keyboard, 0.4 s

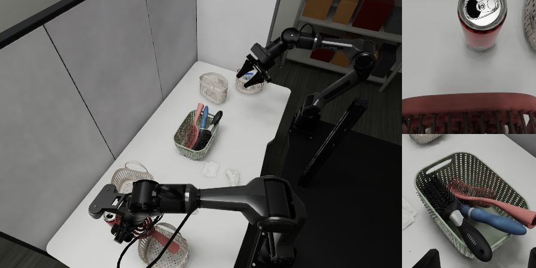R 166 606 739, -77 56 -31, -43 -10 90, 50. L -193 657 218, -39 91 12, 38 4 92, 71. Camera 897, 0 79 61, 100 0 0

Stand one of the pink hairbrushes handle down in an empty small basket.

L> d7 f55 s2 e1 x40
